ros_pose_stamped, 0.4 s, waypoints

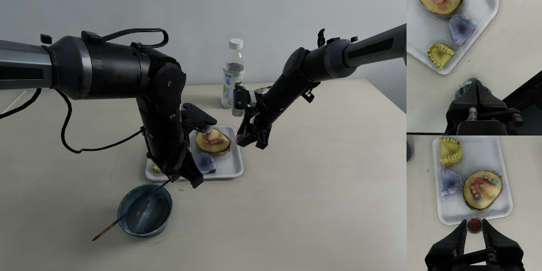R 382 -124 63, 6 44 -90, 99 -12 0, 30. L 236 42 113, 1 0 -100, -77 -64 -1, 2. Camera -7 -18 464, 71 0 -71, -2 -100 -2
right_pose: {position: {x: 0.3817, y: -0.1245, z: 0.0625}, orientation: {x: -0.729, y: -0.646, z: -0.171, w: 0.148}}
right_gripper: {position: 0.0305}
left_pose: {position: {x: 0.2360, y: 0.0419, z: 0.1130}, orientation: {x: -0.906, y: 0.424, z: -0.004, w: 0.001}}
left_gripper: {position: 0.0020}

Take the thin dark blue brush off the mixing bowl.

right_gripper: {position: 0.0196}
left_pose: {position: {x: 0.2502, y: 0.0570, z: 0.1169}, orientation: {x: -0.957, y: 0.288, z: -0.014, w: -0.012}}
left_gripper: {position: 0.0000}
